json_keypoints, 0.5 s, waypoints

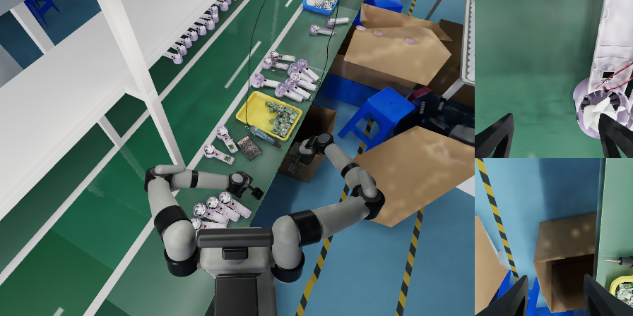R 438 -300 185, 8 -5 -100, 56 83 1, 42. L 338 -18 95, 6 9 -99, -82 57 0, 65. Camera -134 -6 1245, 49 -1 -87, -2 -100 0
{"right": {"points": [428.4, -294.3, 304.4, 420.9, -325.9, 184.8, 455.5, -274.3, 185.1]}, "left": {"points": [330.6, -28.9, 213.8, 303.5, 5.8, 94.4, 373.0, -42.6, 94.6]}}

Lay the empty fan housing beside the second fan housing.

{"right": {"points": [428.4, -294.4, 304.4, 420.7, -326.2, 184.7, 455.8, -274.1, 185.1]}, "left": {"points": [247.9, -52.4, 211.1, 220.5, -15.5, 92.0, 289.7, -68.7, 91.6]}}
